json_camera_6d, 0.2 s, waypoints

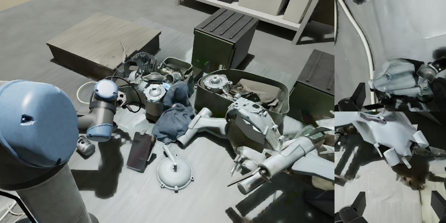R 452 299 287, 26 29 92, 82 44 -37, 88. L -291 46 965, -30 38 88, 65 75 -10, 88. Camera 822, 1 -65 -76
{"right": {"position": [0.452, 0.299, 0.287], "rotation": [0.511, -0.851, 0.120, 0.819, 0.440, -0.367], "gripper": 0.088}, "left": {"position": [-0.291, 0.046, 0.965], "rotation": [0.699, -0.539, 0.470, 0.649, 0.754, -0.102], "gripper": 0.088}}

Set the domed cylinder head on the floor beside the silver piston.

{"right": {"position": [0.452, 0.299, 0.287], "rotation": [0.511, -0.851, 0.120, 0.819, 0.440, -0.367], "gripper": 0.088}, "left": {"position": [-0.287, 0.041, 0.953], "rotation": [0.699, -0.539, 0.469, 0.649, 0.754, -0.101], "gripper": 0.088}}
